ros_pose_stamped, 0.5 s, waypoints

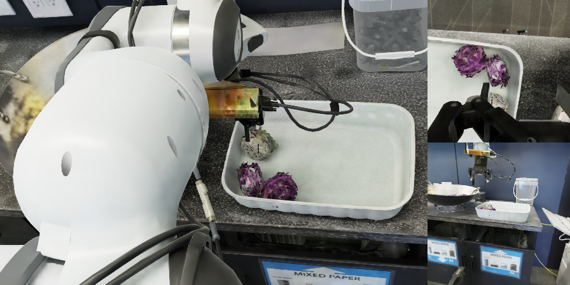R 655 32 205, -7 6 -100, -8 99 7, 78. Camera 158 -196 873, 56 29 -78, 20 -96 -21
pose: {position: {x: 0.6547, y: 0.0322, z: 0.2055}, orientation: {x: 0.039, y: -0.998, z: -0.034, w: 0.036}}
gripper: {position: 0.0779}

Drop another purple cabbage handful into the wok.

pose: {position: {x: 0.6731, y: -0.0537, z: 0.1464}, orientation: {x: 0.139, y: -0.987, z: -0.037, w: 0.064}}
